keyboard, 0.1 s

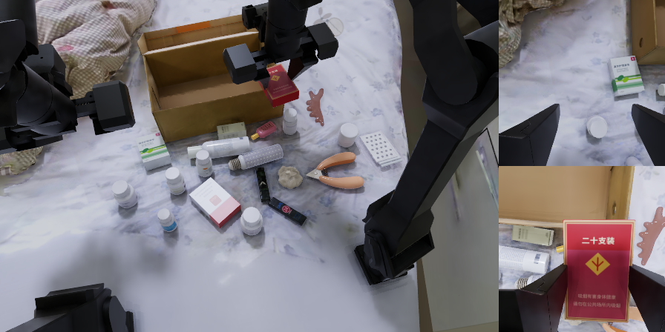R 52 411 449, -2 99 15, 94 -3 35, 45. L -258 377 301, -12 90 41, 96 0 27, 60. Camera 552, 0 85 53, 100 0 0

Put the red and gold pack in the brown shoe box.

R> a20 r1 w15 e1 x4 L> d4 f16 s7 k2 l1
